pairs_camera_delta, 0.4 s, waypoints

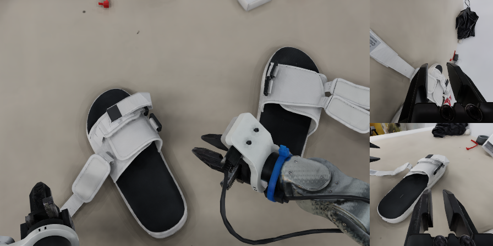R 28 36 619, -79 -26 56, 52 -76 39, 18. L -200 103 598, -34 -48 81, -14 -82 -55, 27. Camera 661, 0 -45 -89

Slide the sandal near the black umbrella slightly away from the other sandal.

R: position x=+14 y=+54 z=+29 rotation rx=-4.0 ry=+4.1 rz=-6.0 grip=-10 | L: position x=+0 y=+0 z=+0 grip=+1
